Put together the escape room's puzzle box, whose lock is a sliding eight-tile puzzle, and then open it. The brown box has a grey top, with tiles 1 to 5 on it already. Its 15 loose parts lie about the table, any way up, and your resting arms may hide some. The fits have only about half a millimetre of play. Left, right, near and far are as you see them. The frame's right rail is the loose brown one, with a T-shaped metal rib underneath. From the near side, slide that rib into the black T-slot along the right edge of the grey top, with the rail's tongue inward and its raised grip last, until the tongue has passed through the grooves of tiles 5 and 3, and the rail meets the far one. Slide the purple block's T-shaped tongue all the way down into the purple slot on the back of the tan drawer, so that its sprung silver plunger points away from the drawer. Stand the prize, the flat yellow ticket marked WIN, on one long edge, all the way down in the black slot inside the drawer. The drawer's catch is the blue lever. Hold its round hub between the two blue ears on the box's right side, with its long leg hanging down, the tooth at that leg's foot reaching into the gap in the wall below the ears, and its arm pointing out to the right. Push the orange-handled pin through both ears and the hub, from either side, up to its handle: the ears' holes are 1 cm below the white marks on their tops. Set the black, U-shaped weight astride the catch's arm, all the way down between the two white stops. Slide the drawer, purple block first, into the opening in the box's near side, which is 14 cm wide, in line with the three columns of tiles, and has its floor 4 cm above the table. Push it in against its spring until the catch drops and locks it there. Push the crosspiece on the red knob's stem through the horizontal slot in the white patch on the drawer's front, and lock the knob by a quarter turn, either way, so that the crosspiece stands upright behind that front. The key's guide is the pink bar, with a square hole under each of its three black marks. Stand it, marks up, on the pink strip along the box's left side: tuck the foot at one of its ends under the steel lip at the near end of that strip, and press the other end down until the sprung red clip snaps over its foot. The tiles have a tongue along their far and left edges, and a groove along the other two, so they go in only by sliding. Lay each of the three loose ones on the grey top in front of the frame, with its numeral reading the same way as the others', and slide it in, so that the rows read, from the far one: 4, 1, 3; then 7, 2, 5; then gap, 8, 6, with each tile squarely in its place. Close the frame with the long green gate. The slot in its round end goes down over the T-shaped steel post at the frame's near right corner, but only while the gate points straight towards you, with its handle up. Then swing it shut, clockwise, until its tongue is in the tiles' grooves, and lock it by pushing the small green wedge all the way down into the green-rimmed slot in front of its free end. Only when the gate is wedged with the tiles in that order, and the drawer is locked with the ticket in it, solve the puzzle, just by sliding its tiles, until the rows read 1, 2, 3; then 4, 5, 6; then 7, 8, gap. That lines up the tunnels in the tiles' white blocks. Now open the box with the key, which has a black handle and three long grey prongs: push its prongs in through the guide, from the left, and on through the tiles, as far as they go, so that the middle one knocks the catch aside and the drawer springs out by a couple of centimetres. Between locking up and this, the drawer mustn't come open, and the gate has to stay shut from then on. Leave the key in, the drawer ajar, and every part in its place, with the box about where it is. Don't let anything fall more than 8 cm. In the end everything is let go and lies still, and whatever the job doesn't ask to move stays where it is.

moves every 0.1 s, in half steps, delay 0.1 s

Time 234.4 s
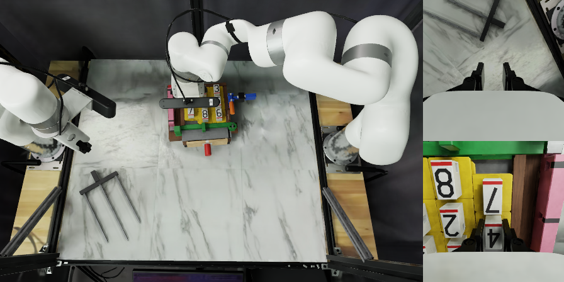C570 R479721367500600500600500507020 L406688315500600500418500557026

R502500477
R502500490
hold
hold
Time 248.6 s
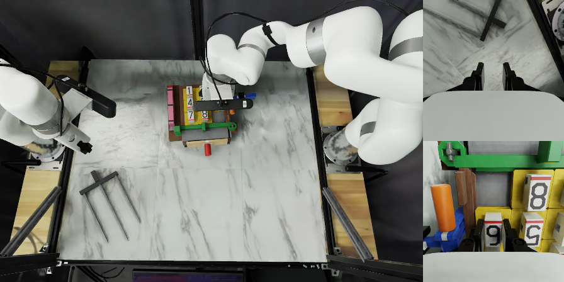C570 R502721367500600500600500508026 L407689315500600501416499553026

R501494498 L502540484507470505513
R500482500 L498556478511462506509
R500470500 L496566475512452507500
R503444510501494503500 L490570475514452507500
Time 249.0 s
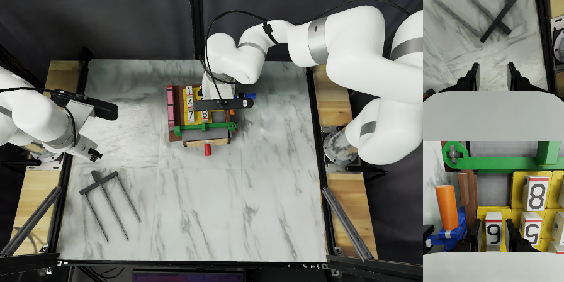C570 R503718366500600500600500508030 L408698311496600506404494527038

R506426517502486501500 L488570476515452506500
R521442542501468503500 L483572477516452504500
R535470560499450502500 L478572479516452502500
R551490564501448498500 L473570481519454501500
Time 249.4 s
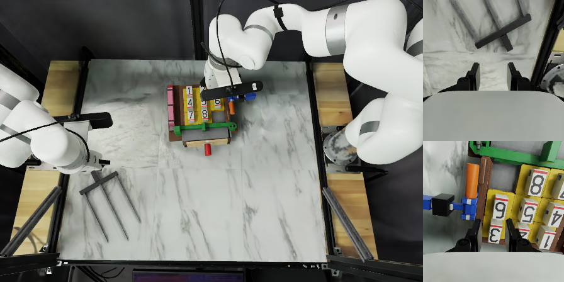C570 R506707372499600501596500529030 L406713305490598514401492488038

R550494559500446500500 L470570484519456501500
R549496552500452500500 L470562489515460499500
R546498547500458500500 L470554493515464499500
R536498535500468500500 L475544497511476498500
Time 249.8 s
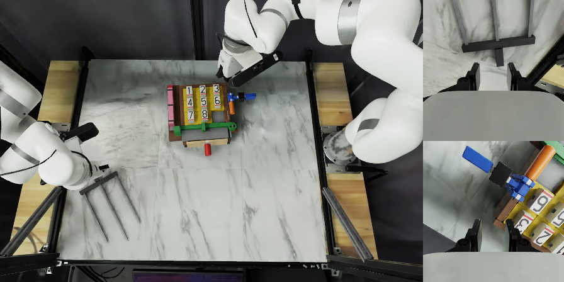C570 R516706384499600501577500564030 L400726302485596522411497454038

R527500525500478500500 L480540501507488498500
R518500515500486500500 L488530504504494500500
R513500511501492498500 L493524508
R507498505 L496512505
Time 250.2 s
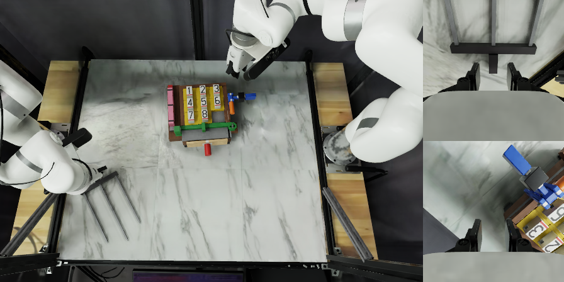C570 R520706388499600500566500575030 L397733302484595525416500446038

L497504503
hold
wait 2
L499516504
L498532510
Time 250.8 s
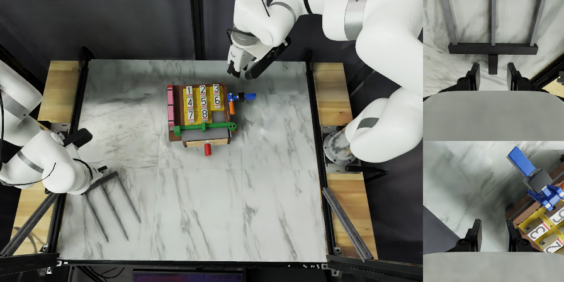C570 R521706389500600501565499576030 L397735302484595525416500446038

L490542515
L489542513
L489532511
L492522510
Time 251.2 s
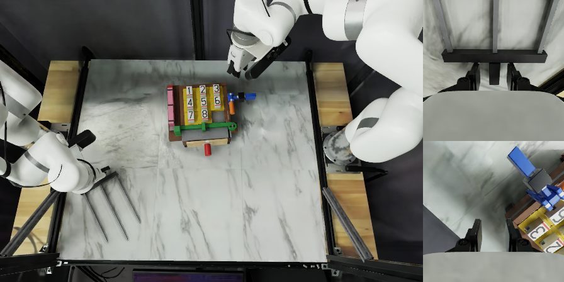C570 R521706389500600501565499576030 L396741304484596525416500446039

L500500500
L500500500500500500500
L506500496
L500496500
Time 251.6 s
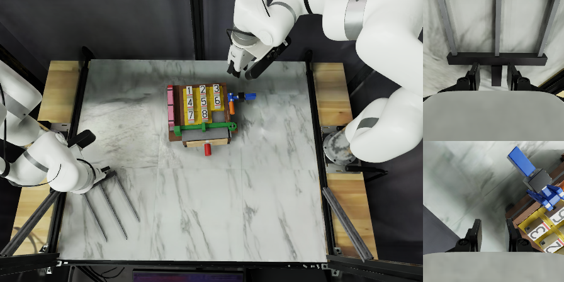C570 R521706389500600501565499576030 L397741304486596524416501446039

L503494497
hold
hold
hold
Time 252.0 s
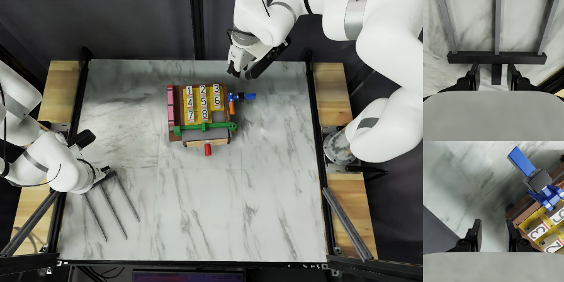C570 R521706389500600501565499576030 L397740304485596525416501446039

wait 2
L494500504
L488502510499500502500
L486504514
L486506514501498503500
L489512511
